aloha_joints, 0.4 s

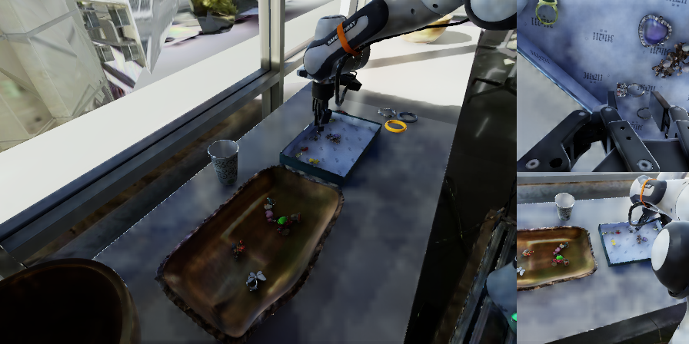R joints -8 34 -9 -96 7 131 -72, 653 -181 44, 0 1 -100, -79 62 1, 37. Camera 203 568 574, 54 -53 -66, -72 -69 -4
[-0.141, 0.600, -0.153, -1.683, 0.117, 2.293, -1.255, 0.42]

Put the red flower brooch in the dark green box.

[-0.076, 0.456, -0.164, -1.788, 0.085, 2.259, -1.207, 0.64]
